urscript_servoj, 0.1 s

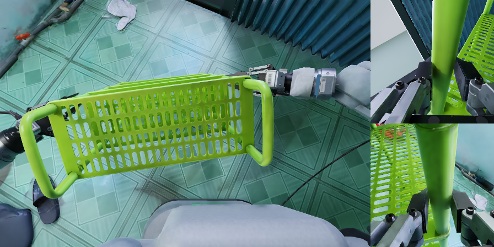R joints 40 17 -76 120 54 1 -31, 421 -24 593, 26 89 -38, 89 -7 46, 23. L joints -9 27 65 -101 -75 -42 56, 365 393 604, 65 -76 -8, -72 -57 -41, 23. Camera 159 103 1103, 26 0 -97, -1 -100 0
servoj([0.6949, 0.3054, -1.3236, 2.0931, 0.9477, 0.0210, -0.5490]) # right
rq_move(197) # right
servoj([-0.1648, 0.4672, 1.1340, -1.7648, -1.3077, -0.7354, 0.9798]) # left
rq_move(198) # left

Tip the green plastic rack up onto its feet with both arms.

servoj([0.7105, 0.3164, -1.3097, 2.1170, 0.9787, -0.0110, -0.5420]) # right
rq_move(255) # right
servoj([-0.1853, 0.4792, 1.1381, -1.7490, -1.3473, -0.7200, 1.0199]) # left
rq_move(255) # left
